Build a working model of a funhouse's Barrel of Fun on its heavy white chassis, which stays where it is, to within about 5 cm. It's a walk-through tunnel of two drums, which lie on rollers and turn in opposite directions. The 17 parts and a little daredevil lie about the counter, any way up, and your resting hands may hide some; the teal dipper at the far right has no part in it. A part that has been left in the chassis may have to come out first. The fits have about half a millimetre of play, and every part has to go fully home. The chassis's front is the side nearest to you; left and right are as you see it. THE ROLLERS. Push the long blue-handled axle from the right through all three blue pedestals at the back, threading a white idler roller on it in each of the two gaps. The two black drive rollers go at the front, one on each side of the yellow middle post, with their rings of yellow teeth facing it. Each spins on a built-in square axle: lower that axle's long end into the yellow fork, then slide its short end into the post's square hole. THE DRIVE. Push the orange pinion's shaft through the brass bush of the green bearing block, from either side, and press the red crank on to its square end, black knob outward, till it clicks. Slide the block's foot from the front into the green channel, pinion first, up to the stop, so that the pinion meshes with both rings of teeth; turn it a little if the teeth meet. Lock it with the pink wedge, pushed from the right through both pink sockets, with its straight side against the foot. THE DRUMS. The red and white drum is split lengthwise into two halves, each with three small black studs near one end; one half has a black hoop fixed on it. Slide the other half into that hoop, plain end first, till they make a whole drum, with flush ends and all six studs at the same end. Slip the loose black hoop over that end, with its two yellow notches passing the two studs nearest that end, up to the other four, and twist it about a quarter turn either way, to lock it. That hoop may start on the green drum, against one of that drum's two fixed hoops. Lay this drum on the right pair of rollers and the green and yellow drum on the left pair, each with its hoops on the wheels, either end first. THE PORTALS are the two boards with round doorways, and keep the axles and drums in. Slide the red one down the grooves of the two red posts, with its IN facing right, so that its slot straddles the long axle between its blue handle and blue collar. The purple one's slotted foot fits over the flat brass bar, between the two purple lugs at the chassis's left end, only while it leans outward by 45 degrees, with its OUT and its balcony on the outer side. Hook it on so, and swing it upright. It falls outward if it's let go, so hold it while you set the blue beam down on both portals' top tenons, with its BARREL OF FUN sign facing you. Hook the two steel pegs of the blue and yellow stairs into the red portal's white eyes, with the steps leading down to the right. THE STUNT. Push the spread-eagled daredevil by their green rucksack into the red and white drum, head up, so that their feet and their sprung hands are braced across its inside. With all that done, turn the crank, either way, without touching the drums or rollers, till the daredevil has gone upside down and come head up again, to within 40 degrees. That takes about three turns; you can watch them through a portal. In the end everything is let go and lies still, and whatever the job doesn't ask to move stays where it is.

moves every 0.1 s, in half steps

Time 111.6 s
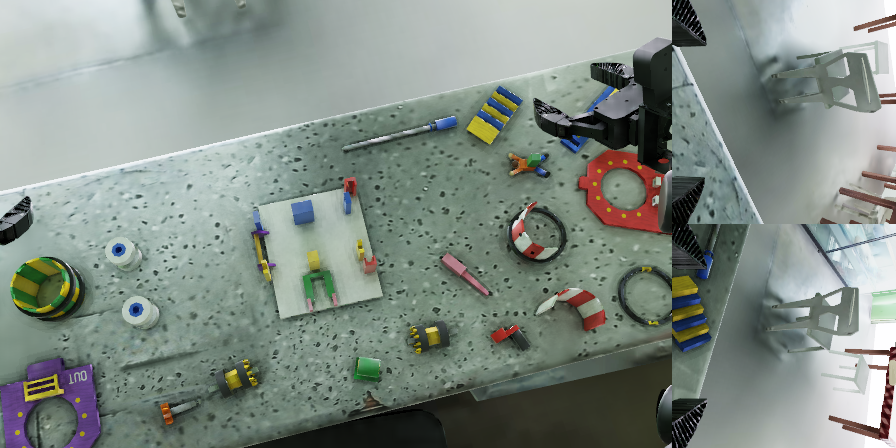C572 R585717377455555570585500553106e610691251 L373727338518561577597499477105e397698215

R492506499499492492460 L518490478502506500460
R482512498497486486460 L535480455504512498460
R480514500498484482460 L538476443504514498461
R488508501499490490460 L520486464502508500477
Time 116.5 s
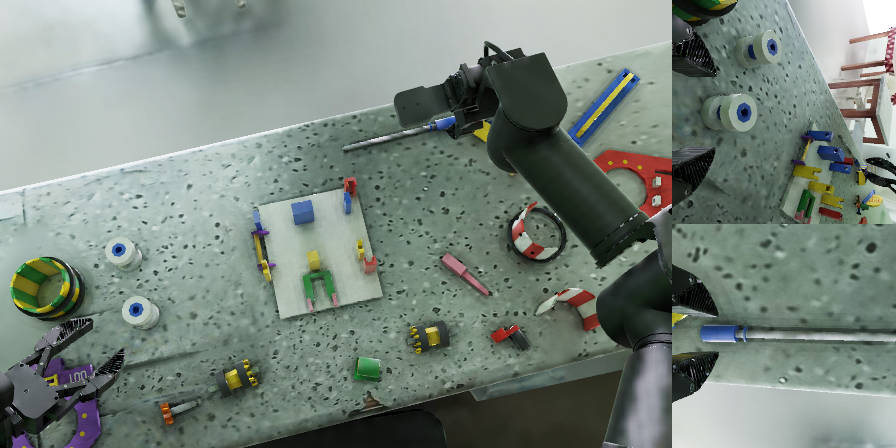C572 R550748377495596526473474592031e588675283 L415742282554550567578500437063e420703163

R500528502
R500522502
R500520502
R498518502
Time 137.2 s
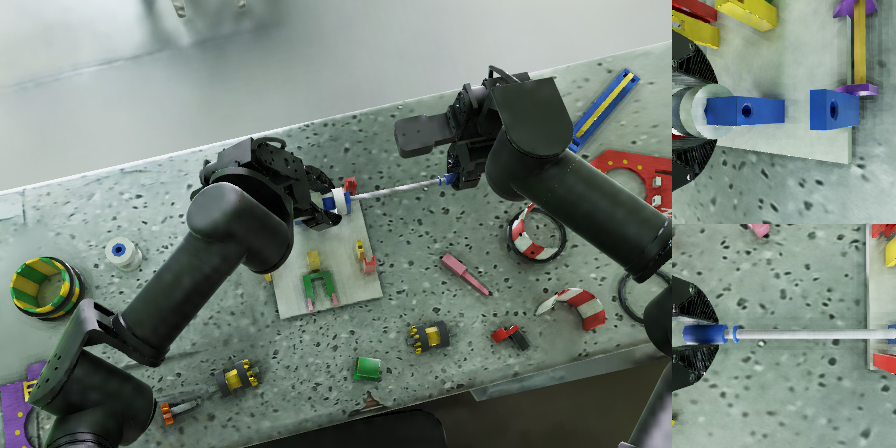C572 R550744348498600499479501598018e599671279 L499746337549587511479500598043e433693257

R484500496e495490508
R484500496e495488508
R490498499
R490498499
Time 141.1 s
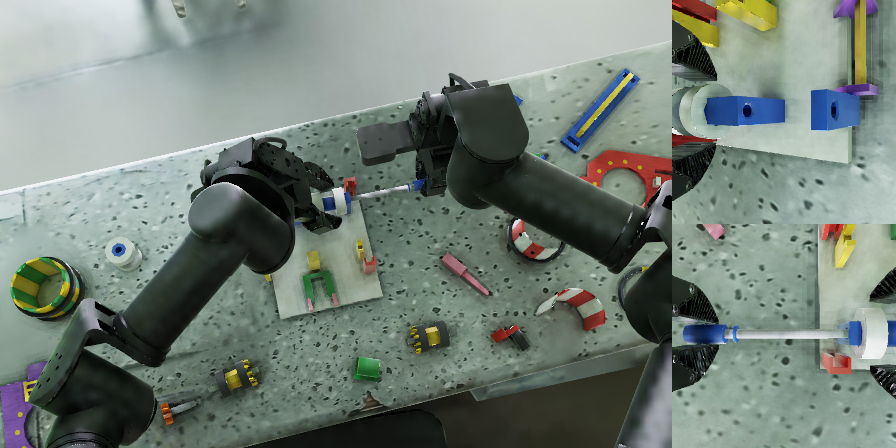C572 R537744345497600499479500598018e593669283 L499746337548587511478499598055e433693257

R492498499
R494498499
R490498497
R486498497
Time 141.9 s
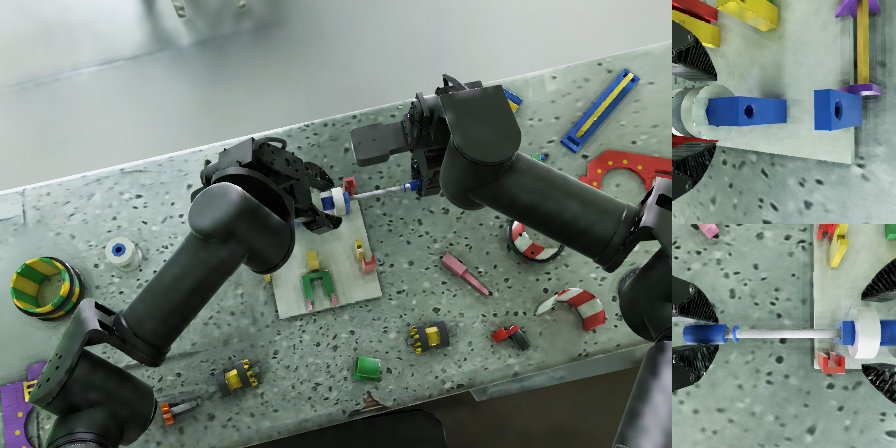C572 R536744345498600499479500598018e592669284 L499746337548587511478499598055e433693257

hold
hold
R500500498500502500514
R500500500500502500513
R500500500500500500511
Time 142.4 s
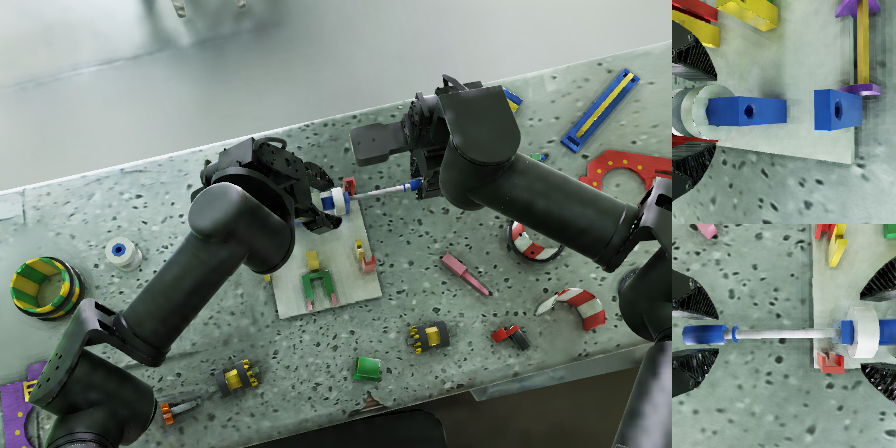C572 R536744345498600499479500598027e592669284 L499746337548587511478499598055e433693257

R500500500500500500505
hold
hold
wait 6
R502456500
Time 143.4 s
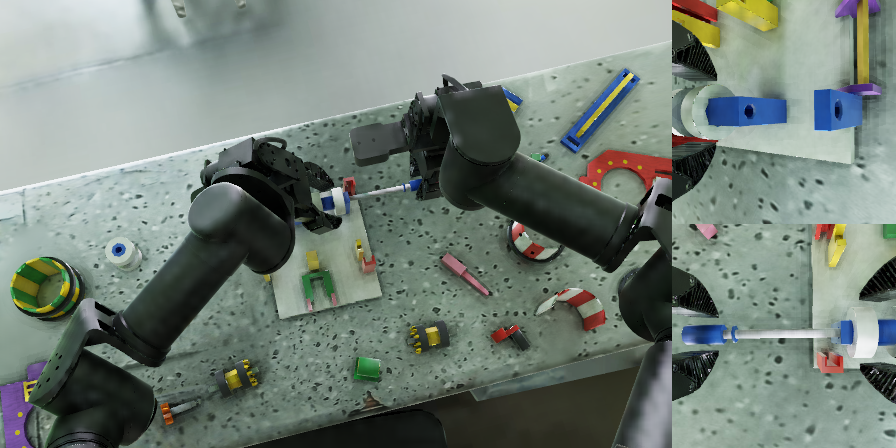C572 R536743344498600499479501598030e592669284 L499746337548587511478499598055e433693257

R504410500
R503428510
R501474510
hold
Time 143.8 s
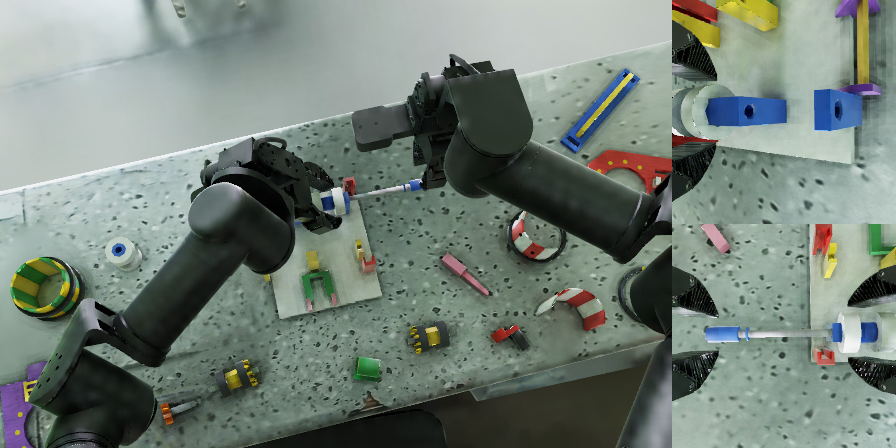C572 R536733345497600500479500598030e593665285 L499746337548587511478499598055e433693257

hold
R506490501497500510471 L484474496500500500506
R510480501496500520471 L471448493500500500506
R515472508496502524480 L462436498502498500505
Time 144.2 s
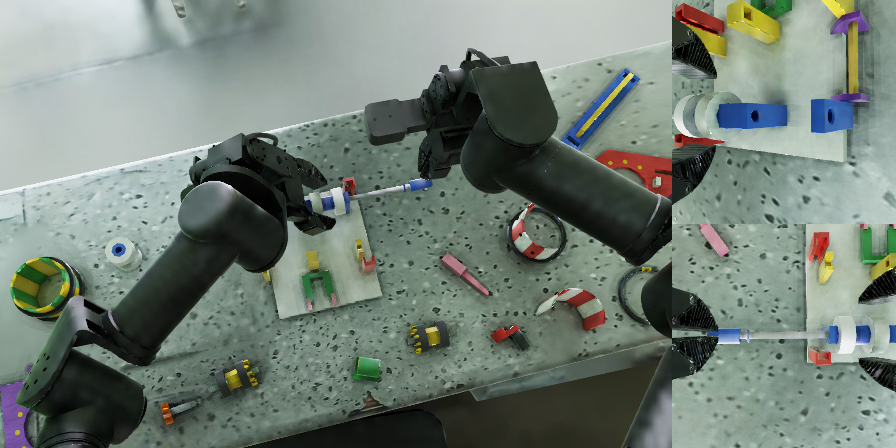C572 R536730345488599497479501598002e597665282 L496740335548587510478500598060e429691257

R514478505495500528500 L466448499508510503500
R518484506495502534500 L468462497514524505500
R525494506493502535500 L472480495515530510500
R525498508493502535500 L476490494515532512500
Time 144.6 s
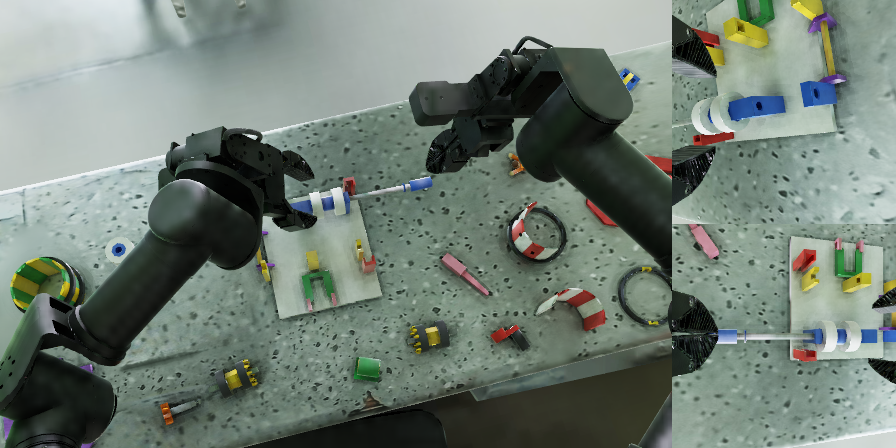C572 R539727345464593492478500598000e604666277 L490733334546588510495491600061e421688257

R524504506493502535500 L478492494517534510500
R525506506493502535500 L476494496517534510500
R524534504493504531500 L478494494517534512500
R524558506493504529500 L480494494517534512500
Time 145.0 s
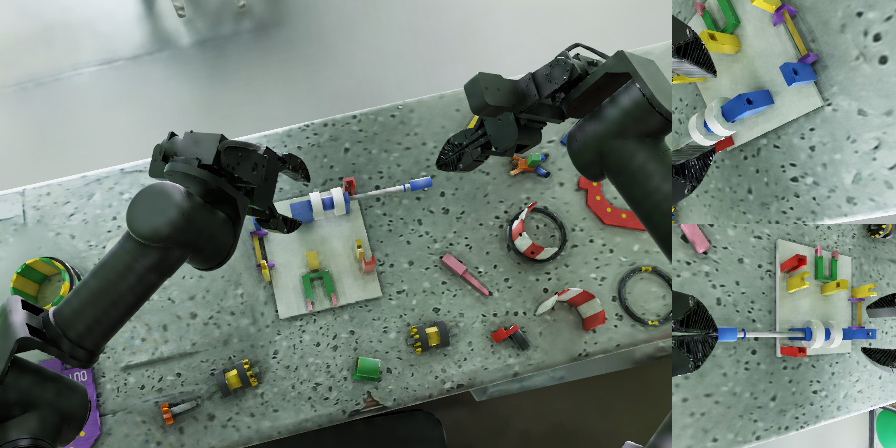C572 R542731347442581488478499598000e606670274 L486732333542590510522480596061e415685256

R516574500492502523500 L480494496513528509500
R512576501494502520500 L480496496511524507500
R506574501494500518500 L482496498511522507500e474478499
R506546501495502510500 L488500499506512505500e482482500
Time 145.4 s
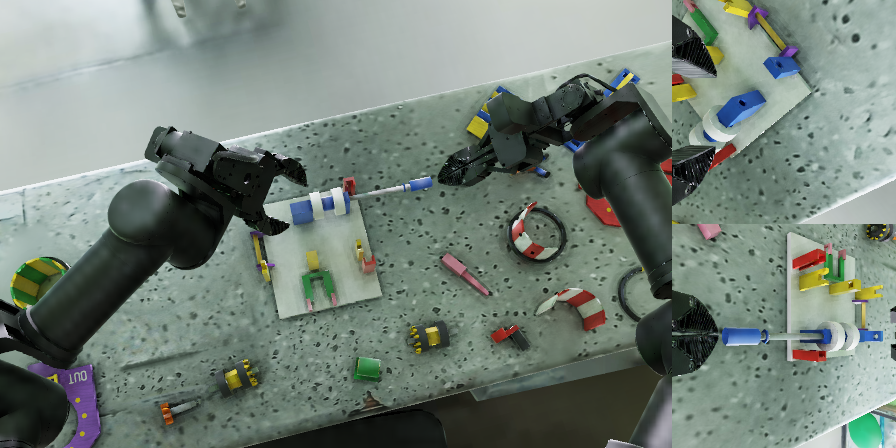C572 R544745346432572485478500598000e600678275 L483731332539591510538474589061e411682255

R502516502 L486496499509518507500
R500498504 L482496496515530508500
L476494498517532510500
R498496502 L474496495515532512500
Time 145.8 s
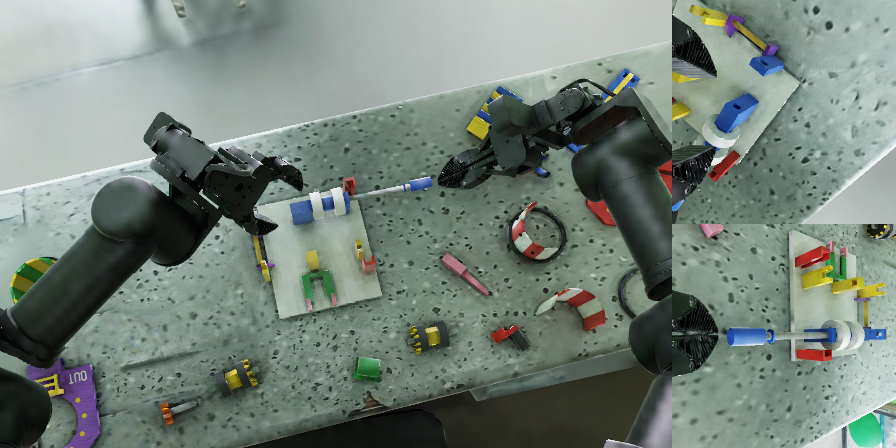C572 R545746347431571485479501598000e598679275 L481730331536593511557469576061e407679255

R498496502 L476494496515532510500
L474496497517532510500
L474498497517532512500
L476498496515532512500e480468500
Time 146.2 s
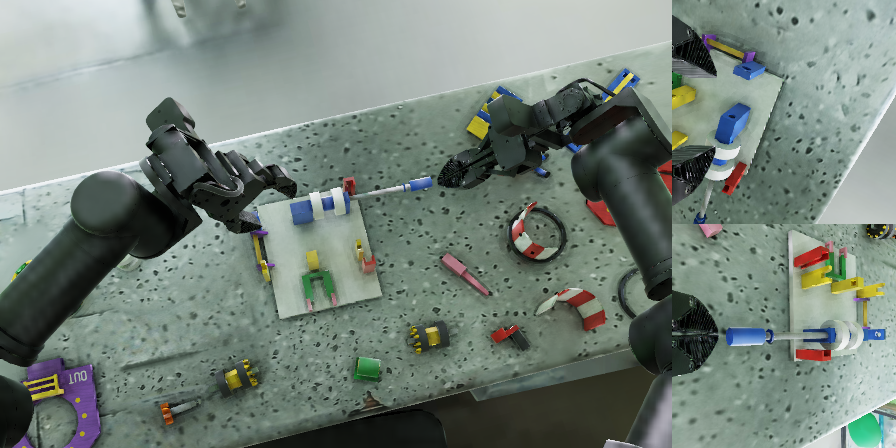C572 R545746347431571485479501598000e598679275 L477729330532594513576466555061e404675254

L474498495517534510500e478466500
L470500495517534510500
L471502493515532512500
L475500494515532512500
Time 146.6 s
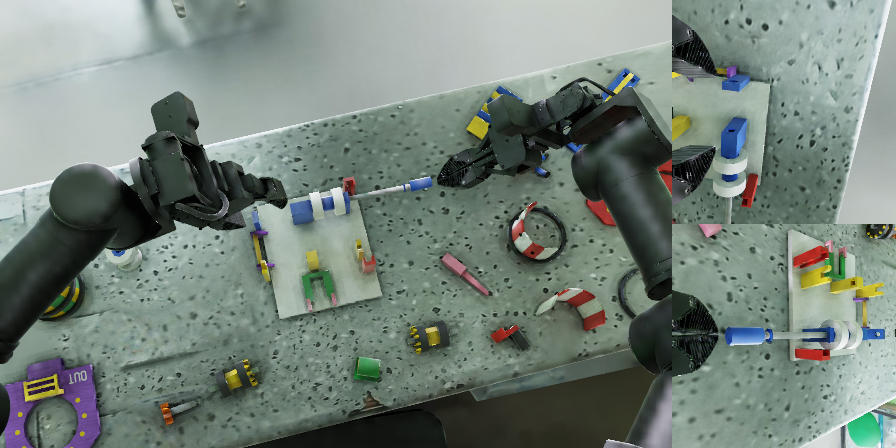C572 R544746347431571485479501598000e598679275 L472729328529594517589467530061e400670254

L474500495517534510500
L472500495517534510500
L473500493515532510500
L475498494515532510500
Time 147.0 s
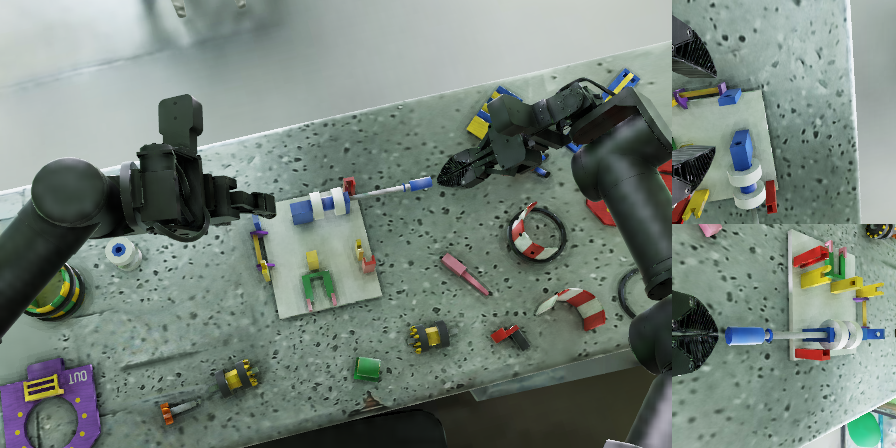C572 R544746347431571485479501598000e598679275 L467729327528594521596471503061e398667254

L474500495515532512500
L474500495515532512500
L475498494515534510500
L475496494517534510500
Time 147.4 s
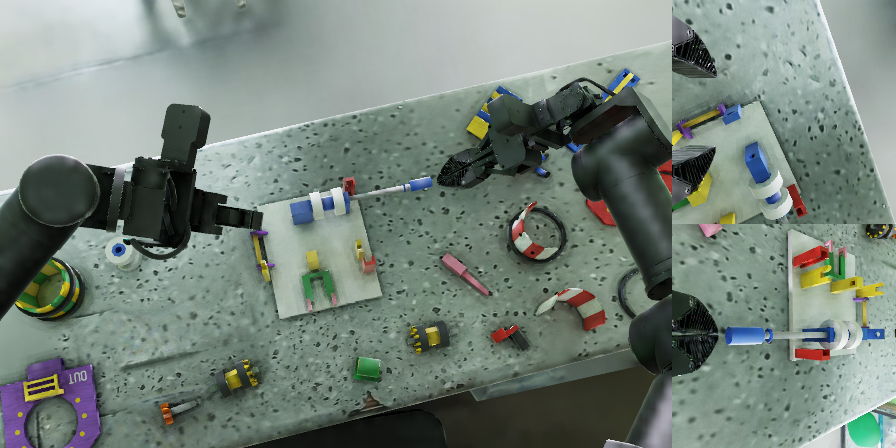C572 R544746347431571485479501598000e598679275 L462729326526593525595480476061e397664253

L476494494517532510500
L479496492515532510500
L479496492515534510500
L479496492515534508500
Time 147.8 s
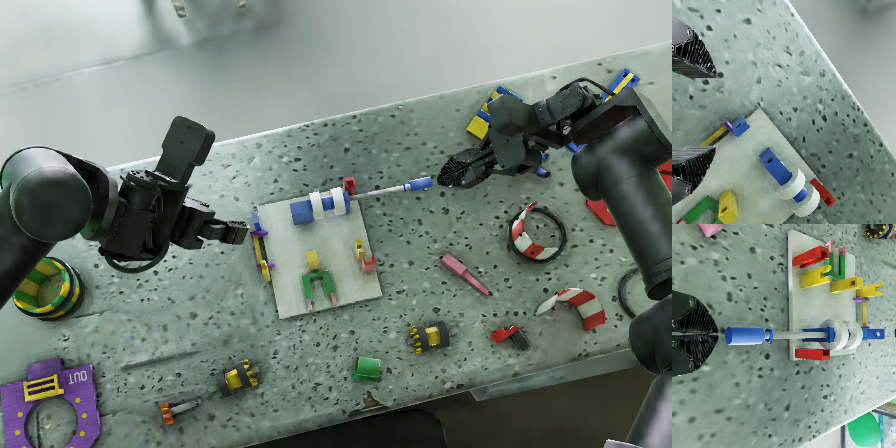C572 R544746347431571485479501598000e598679275 L458729324526592529587491451061e394663251

L479496492517534508500
L477498492517534510500e470478473
L477498488511534515500e477464486
L473498487506534519500
